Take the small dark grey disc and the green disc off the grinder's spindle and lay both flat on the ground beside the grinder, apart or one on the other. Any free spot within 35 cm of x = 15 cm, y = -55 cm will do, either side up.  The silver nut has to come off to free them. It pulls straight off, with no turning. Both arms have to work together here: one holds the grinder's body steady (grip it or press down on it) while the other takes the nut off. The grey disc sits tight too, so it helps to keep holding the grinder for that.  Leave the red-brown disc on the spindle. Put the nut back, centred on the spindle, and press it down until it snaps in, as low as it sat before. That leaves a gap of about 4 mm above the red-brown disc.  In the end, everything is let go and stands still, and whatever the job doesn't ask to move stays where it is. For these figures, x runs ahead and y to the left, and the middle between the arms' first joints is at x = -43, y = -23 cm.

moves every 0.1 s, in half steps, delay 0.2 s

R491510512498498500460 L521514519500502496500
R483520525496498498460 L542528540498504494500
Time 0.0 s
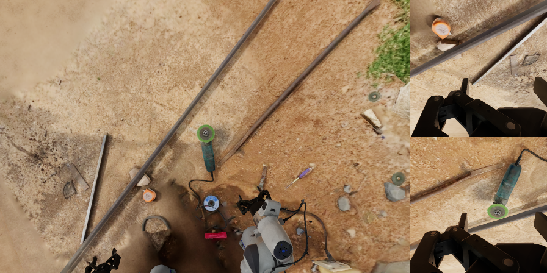C587 R547793200482588544409501459088e594747058 L382791131482587546407500462089e452750000

R470536544494496498461 L578548572497508488500
R459546560492494498477 L605564601497510484500
R446558575490492496493 L624578622497512480500
R438562587488490497500 L631584630495512478500
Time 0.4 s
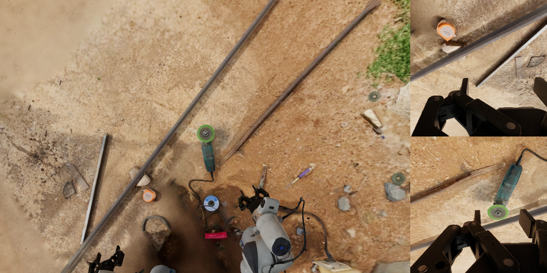C587 R546796203482589543409502459052e593744061 L388794135485588545407502465089e450748000

R433564595486490497500 L633588634495512478500
R431564604484488499500 L633588634495512478500
R429564608482488499500 L633586636493512478500
R429566610482488499500 L631582636493512478500
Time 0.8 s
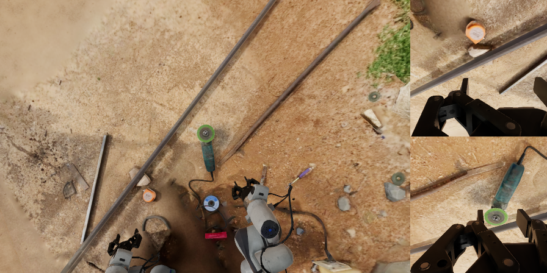C587 R537808214483591538411502455048e589731080 L409808154497589545405511472089e440736011

R431566610484488499500 L631578640493510476500
R431566610486490499500 L633578644493510476500
R431566610486490499500 L633580646493510478500
R431566610486490499500 L635582646493512478500
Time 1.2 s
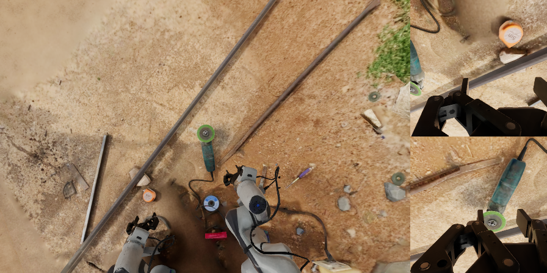C587 R528818227483594529413500450048e580722103 L428821171509590542404520478089e432726033

R431566610486488499500 L635584646495512478500
R431566612488488499500 L633584646495514480500
R431568612488488499500 L629584648497514480500
R431568610488490499500 L629584648497516480500
